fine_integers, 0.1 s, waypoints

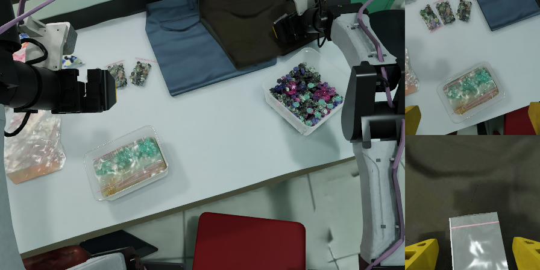R 664 -118 49, 60 47 -64, 60 -80 -2, 65. L 274 276 315, 47 -1 -88, 1 -100 2, 94. Camera -4 -2 745, 42 13 -90, 5 -99 -12
66428,-11773,4910,-24833,-8143,-11464,6514,27386,27590,31509,30326,275,7517,9440

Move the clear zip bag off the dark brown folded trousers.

66931,-11519,4335,-24783,-8112,-11711,6458,27385,27590,31512,30326,274,7518,9440
